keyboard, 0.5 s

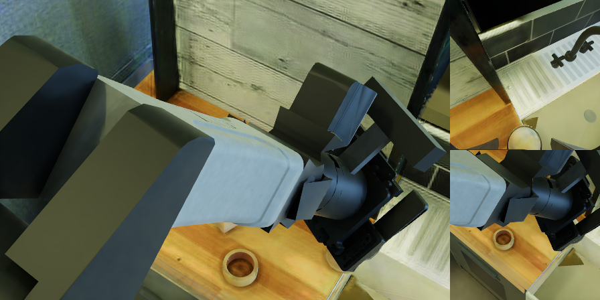R 137 563 333, 63 71 31, 44 0 -90, 66. Camera 633, 0 79 62, 100 0 0

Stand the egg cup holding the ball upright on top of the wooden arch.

> d4 f10 w2 x1
